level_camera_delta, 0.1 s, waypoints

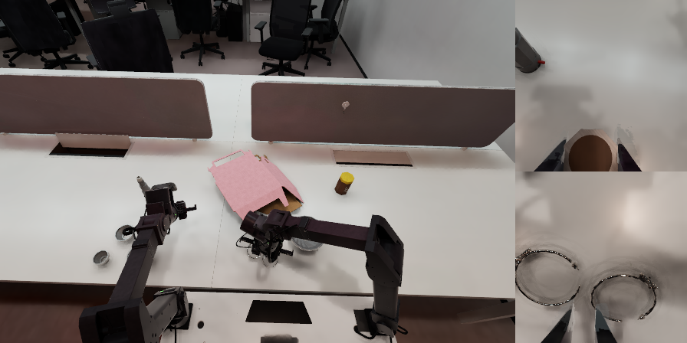R 31 779 280, -10 99 5, 96 11 -25, 15. L -285 709 411, -15 75 64, 97 0 22, 34. Camera 817, 1 77 64, 100 -2 0

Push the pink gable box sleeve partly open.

R523424537515476504501 L444426524497485499490
